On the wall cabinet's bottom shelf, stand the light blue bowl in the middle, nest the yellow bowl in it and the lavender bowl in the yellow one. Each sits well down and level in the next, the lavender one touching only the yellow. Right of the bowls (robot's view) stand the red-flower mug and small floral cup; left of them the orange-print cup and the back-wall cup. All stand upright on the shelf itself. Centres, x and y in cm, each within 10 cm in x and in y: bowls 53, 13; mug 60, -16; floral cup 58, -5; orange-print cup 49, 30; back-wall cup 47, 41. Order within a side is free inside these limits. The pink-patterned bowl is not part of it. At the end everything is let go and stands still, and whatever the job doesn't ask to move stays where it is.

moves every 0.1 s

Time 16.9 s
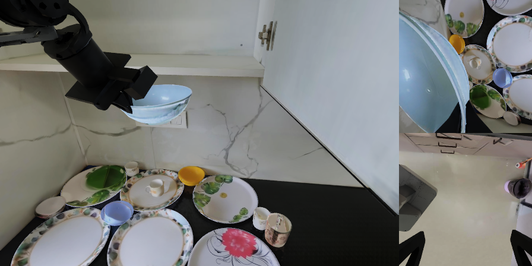C528 R602560241520596518598482490090e560458140 L466537345524583551461556427004e364506257 E545528

L475432513502496500497
L472435520502495501497
L470443534501495502497
L470449543501496502497
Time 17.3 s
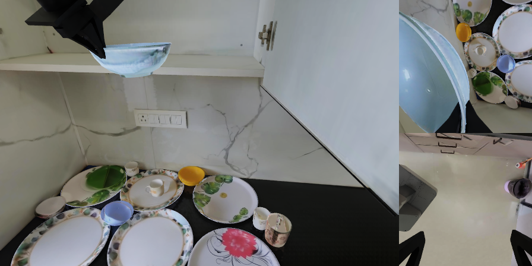C528 R602560241520596518598482490090e560458140 L454509353521584551464555424004e368498255 E545528

L471461554500496502497e511482528
L473471561500497502497e511484536
L479486568500498501497
L482495570
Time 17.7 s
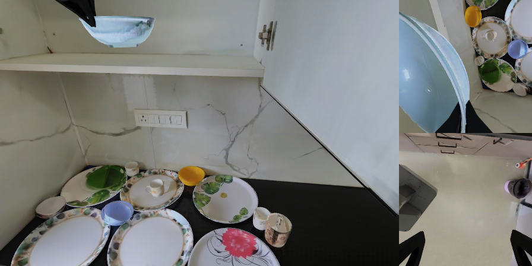C528 R602560241520596518598482490090e560458140 L443499376517585551466553422004e373492268 E545528

L487504569500498501497
L492509568
L498513555
L500514544
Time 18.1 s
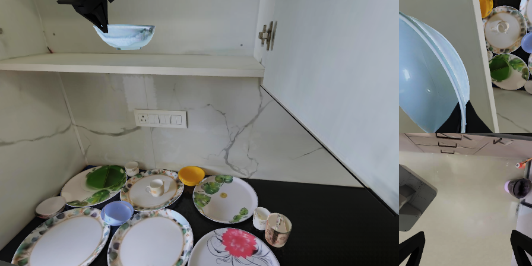C528 R602560241520596518598482490090e560458140 L440503400516585550467552421004e377491284 E545528

L502510526
L501503515
L501498506
L500495504e499503502
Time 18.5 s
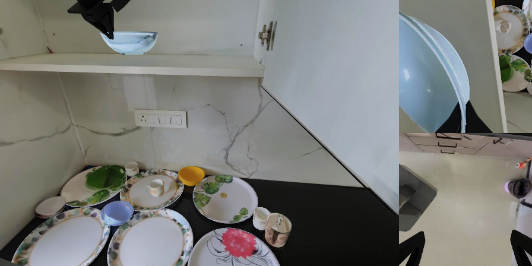C528 R602560241520596518598482490090e560458140 L440506405515586549467551421004e378491289 E545528

L500496503
L501495502
L500497502
L500496502
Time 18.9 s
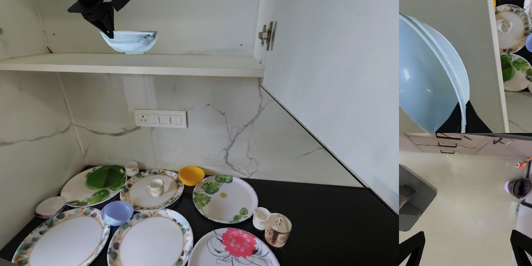C528 R602560241520596518598482490090e560458140 L440505405516585550467552421004e378492290 E545528

L500497501
L500498501
hold
hold
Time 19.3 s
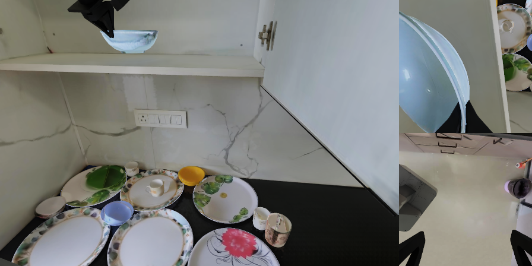C528 R602560241520596518598482490090e560458140 L440505405516585550467553422004e378492290 E545528

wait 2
L500503501
L500505501
L500510502501500500497
L500514502
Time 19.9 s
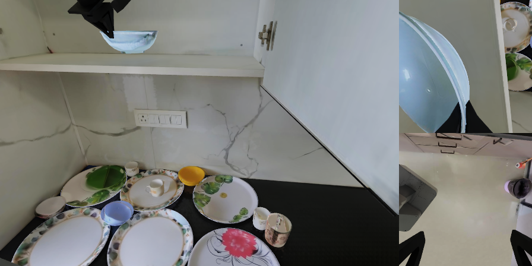C528 R602560241520596518598482490090e560458140 L439506406515584552467554423004e377493289 E545528

L501515500
L501515500
L500510500500500499527
L500506499500500499527
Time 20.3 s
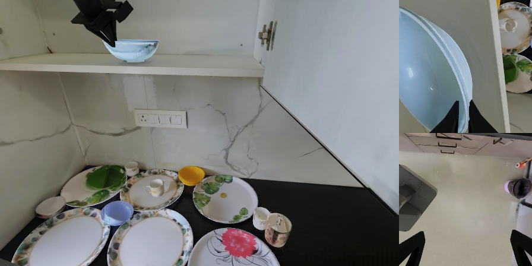C528 R602560241520596518598482490090e560458140 L440510407516583553468555423018e376494289 E545528

L500504499500500500520
L500504499
L501505498
L500505498
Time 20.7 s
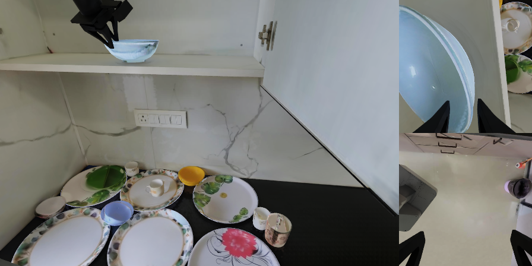C528 R602560241520596518598482490090e560458140 L440510407516583554468556424029e376495289 E545528

L500505498
L500503499
L500502499
hold
L499499498
L499496497
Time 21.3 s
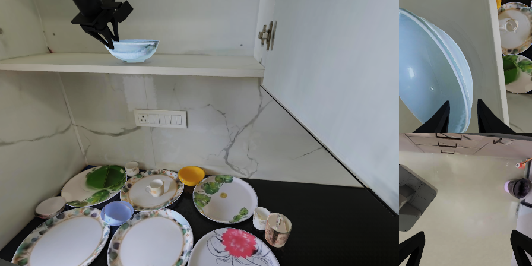C528 R602560241520596518598482490090e560458140 L440510406516583553467555423029e376495288 E545528

L497488492
L494480488
L498485474500502500500
L501495463500503500500
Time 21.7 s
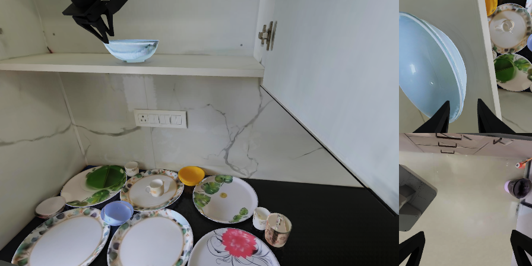C528 R602560241520596518598482490090e560458140 L439506399517584552466554423029e375494284 E545528

L506517456499505499505
L504517472500503499505
L506524471500504498500
L509540471500507498500
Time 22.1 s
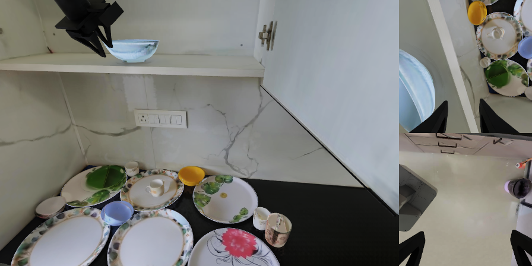C528 R602560241520596518598482490090e560458140 L442516387521584550462554425033e369500276 E545528

L511558465498509498500
L511561479499508498500e481535492
L513562490500507499500e485532501
L515563502500506499500
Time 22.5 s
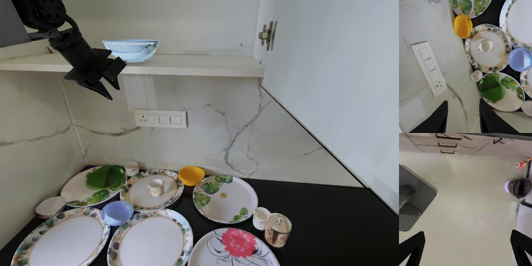C528 R602560241520596518598482490090e560458140 L445542380526585546456553427033e363511272 E545528

L517565508499506500500
L517564515499505501500
L517564520498503502500
L518565523498503502500
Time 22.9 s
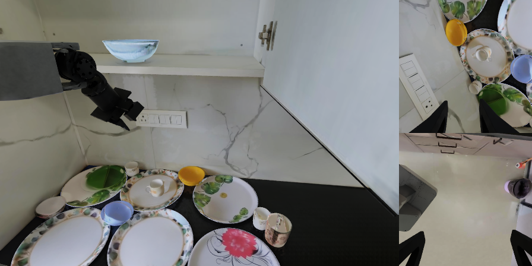C528 R602560241520596518598482490090e560458140 L451568387527585544452552430033e363517283 E545528

L519565525498503502500
L517563528498502502500e509522549
L517560530498501502500e511526550
L519558530498501501500
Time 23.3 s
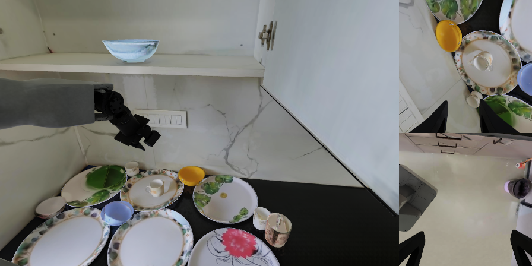C528 R602560241520596518598482490090e560458140 L457592398526587542449549430033e366524301 E545528

L518557530498502502500
L517555530
L516555530
L517554529498501501500
